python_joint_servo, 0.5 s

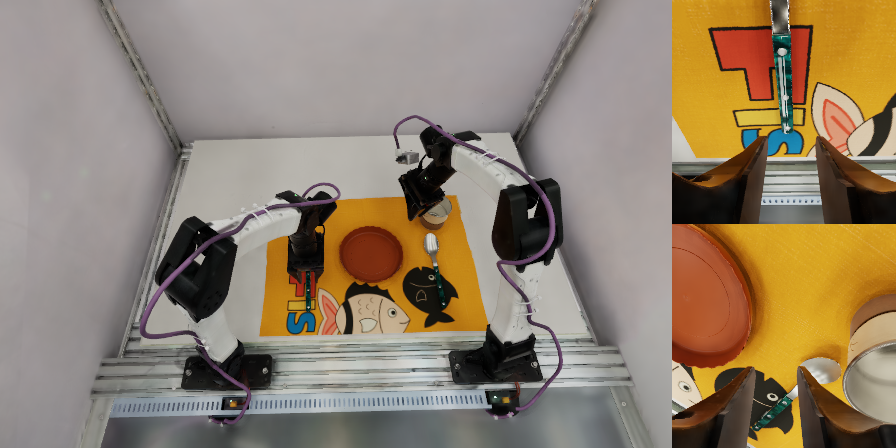R joints 15 115 96 -60 -18 -13, 374 -159 105, 9 35 -93, 50 -82 -26, 31. L joints -37 98 67 -56 -1 -36, 211 124 70, 3 -1 -100, -1 -100 1, 35. Camera -190 50 916, 55 0 -83, -2 -100 -1
right.servo_j([0.262, 2.014, 1.683, -1.040, -0.311, -0.222])
right.gripper.move(0.031)
left.servo_j([-0.646, 1.712, 1.161, -0.986, -0.016, -0.637])
left.gripper.move(0.035)

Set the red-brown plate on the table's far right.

right.servo_j([0.316, 2.178, 1.869, -1.284, -0.316, -0.159])
right.gripper.move(0.030)
left.servo_j([-0.656, 1.679, 1.148, -0.971, -0.073, -0.677])
left.gripper.move(0.036)
